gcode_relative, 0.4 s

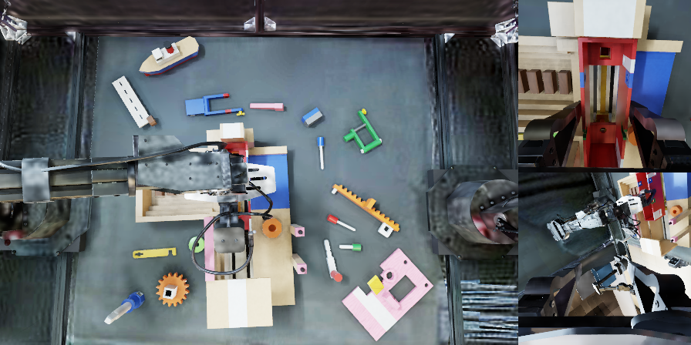R 60 -234 469, -17 87 -46, -32 -49 -81, 59. L 50 47 98, -1 -1 -100, 9 -100 1, 54. Camera 0 1 699, 12 0 -99, 1 -100 0

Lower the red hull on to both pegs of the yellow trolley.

T1 G91 G1 X0.0 Y0.0 Z0.0 A0.0 B0.0 C0.0 S59.4
T2 G91 G1 X-3.8 Y-1.6 Z-4.6 A0.0 B0.0 C0.0 S12.9
